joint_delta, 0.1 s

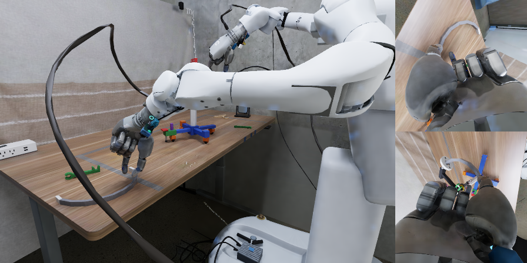R joints 57 -39 -106 -147 -22 -58 64, 443 -14 317, 23 -43 -88, -90 -43 -3, 26, tips -49 -144 233, -46 -176 233, -20 -142 134, 1 -143 131, 21 -149 123. L joints 84 55 -27 -102 63 -25 -30, 442 539 52, -1 50 -87, 100 2 0, 22, tips -64 149 218, -63 180 218, -32 149 122, -11 151 120, 9 157 112. Camera -16 916 329, 50 -82 -27, -85 -52 0

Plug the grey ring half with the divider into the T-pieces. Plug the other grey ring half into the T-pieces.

R509515490500497490497503t500500500i500500500 L500500500500500500500502t500501500i500500500
